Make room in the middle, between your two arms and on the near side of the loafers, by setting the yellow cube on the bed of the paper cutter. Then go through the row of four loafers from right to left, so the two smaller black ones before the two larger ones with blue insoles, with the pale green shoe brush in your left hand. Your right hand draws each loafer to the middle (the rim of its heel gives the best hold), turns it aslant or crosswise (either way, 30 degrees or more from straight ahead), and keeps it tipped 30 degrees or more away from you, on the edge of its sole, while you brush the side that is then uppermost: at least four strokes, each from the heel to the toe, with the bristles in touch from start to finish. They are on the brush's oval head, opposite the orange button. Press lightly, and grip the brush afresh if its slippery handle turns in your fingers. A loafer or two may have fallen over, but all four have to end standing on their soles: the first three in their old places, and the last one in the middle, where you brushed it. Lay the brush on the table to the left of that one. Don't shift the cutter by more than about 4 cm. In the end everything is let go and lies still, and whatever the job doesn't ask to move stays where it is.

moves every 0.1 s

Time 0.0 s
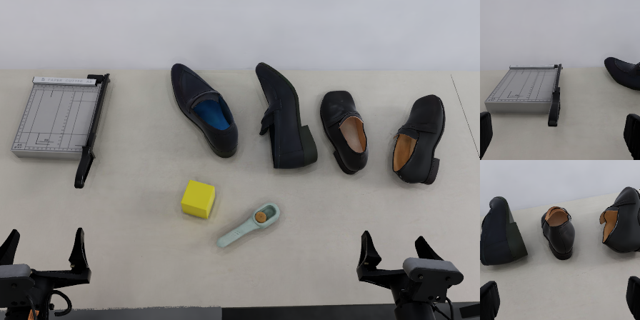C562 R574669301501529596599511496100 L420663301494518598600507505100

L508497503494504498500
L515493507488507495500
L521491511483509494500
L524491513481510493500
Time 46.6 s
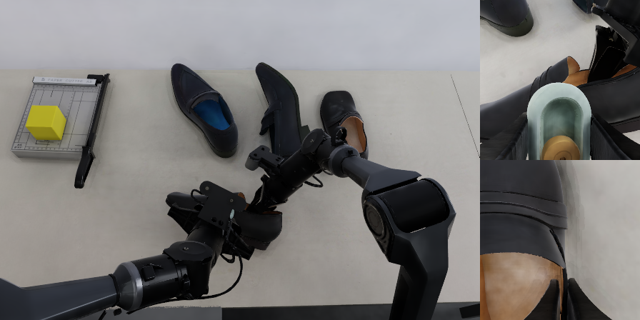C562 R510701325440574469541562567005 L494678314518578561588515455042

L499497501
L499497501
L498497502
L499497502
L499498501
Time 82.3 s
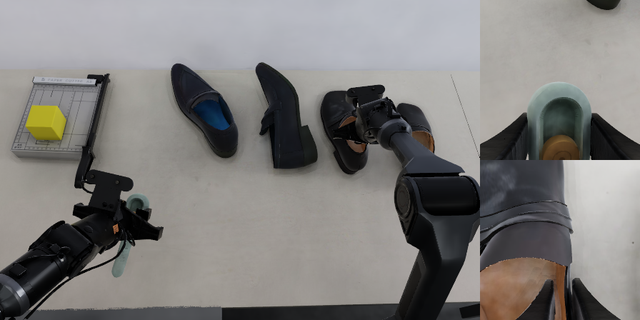C562 R581700377517591538598481503013 L453680318520580556596497471043

R499478499
R500472500
R499474501
R499476503503500500490
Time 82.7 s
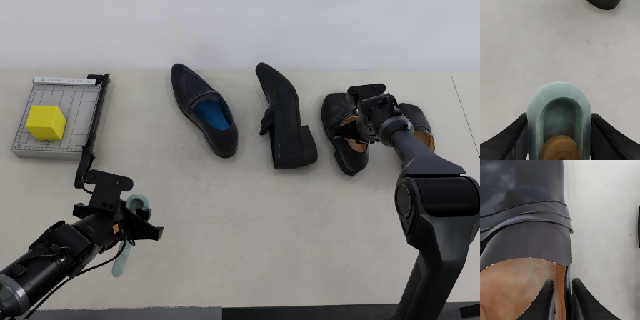C562 R581698375517593534598481503013 L453680318520580556596497471043

R499479505504500500490
R499481505505499500490
R499481506505499500490
R500481506505499500490
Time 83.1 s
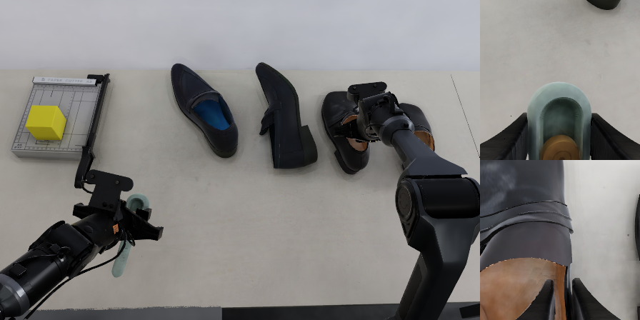C562 R581696375517592535598481503013 L453680318520580556596497471043

R500485505504499500490
R500490504
R500495502
hold
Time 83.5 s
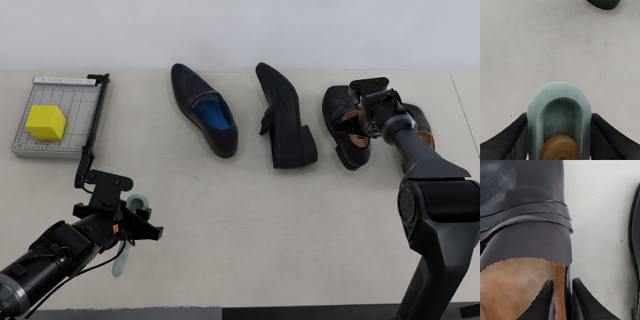C562 R580693376517591537598481503013 L453680318520580556596497471043

hold
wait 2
R501485498
R501471496
R501459493
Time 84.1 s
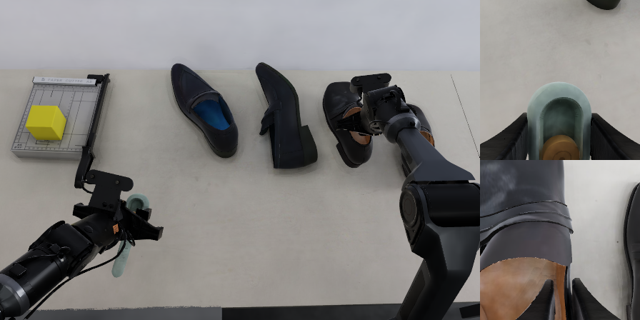C562 R580688376516591538598481504013 L453680318520580556596497471043

R501468494
R499470489
R497470484497499500490
R495466481496497501490
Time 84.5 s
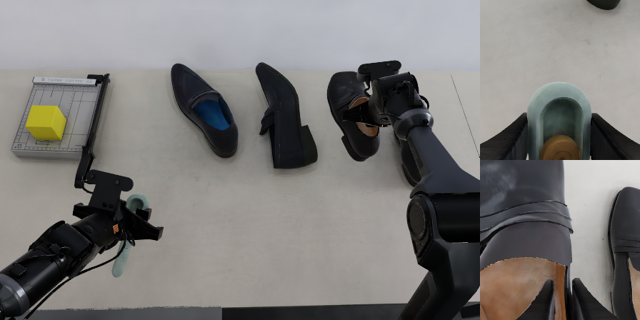C562 R580676373516591539598481504013 L453680318520580556596497471043

R495475486498497501490
R489482480498494501490
R484487472497492502490
R479489464496489502490
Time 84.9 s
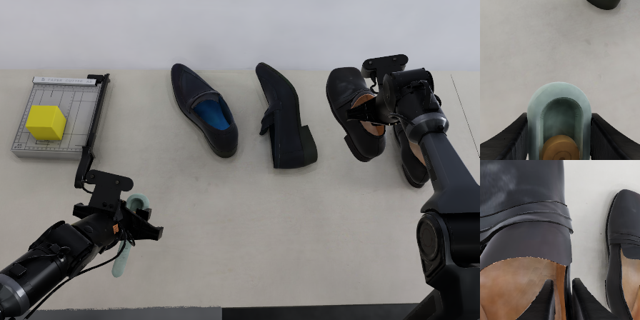C562 R577667367511591540598483510013 L453680318520580556596497471043

R483495472496491502490
R481501471496490502490
R479505467496489502490
R476506461495487502490
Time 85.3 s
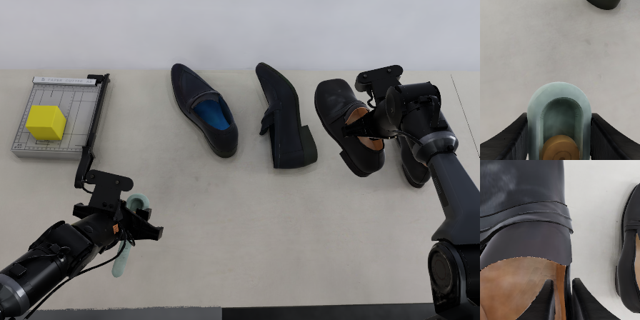C562 R571664357505592539596486522013 L453680318520580556596497471043

R482505471497490502490
R479505473497489503490
R475506470497488504490
R472507465496486504490
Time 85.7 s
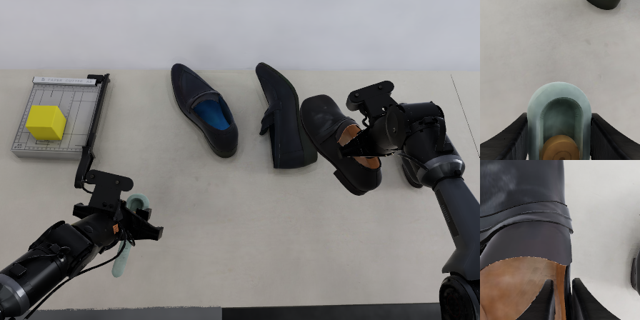C562 R565664347497593537593489534013 L453680318520580556596497471043

R478507474496490503490
R476511476495489505490
R472516473493488507490
R472518472492487507490
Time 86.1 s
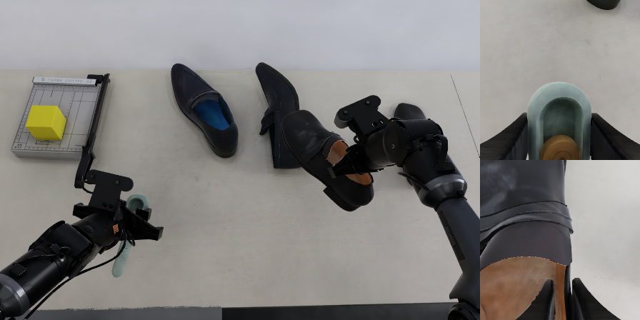C562 R558665339487593534589495546013 L453680318520580556596497471043

R468521473490487509490
R465523474489486511490
R471521479490489510490
R469523481489489512490
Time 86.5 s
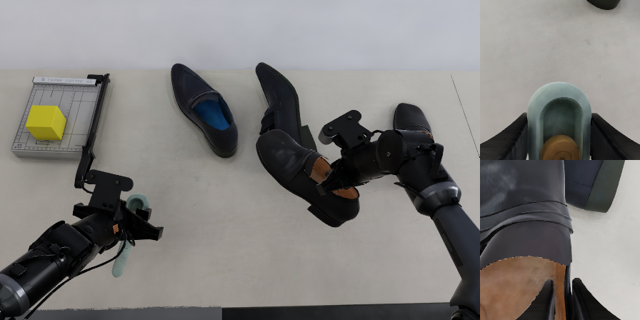C562 R548669333474593525581507558013 L453680318520580556596497471043

R465526483488489515490
R472524486489491512490
R471528487487491513490
R468531488485490514490
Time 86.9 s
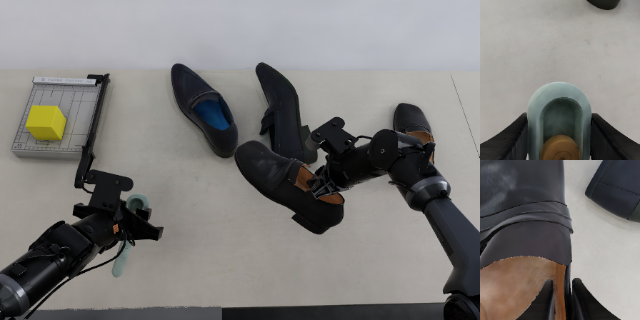C562 R539674331459590515573522565013 L453680318520580556596497471043

R474527488487492511490
R472528487486491513490
R468530486485490515490
R473526486486491512490
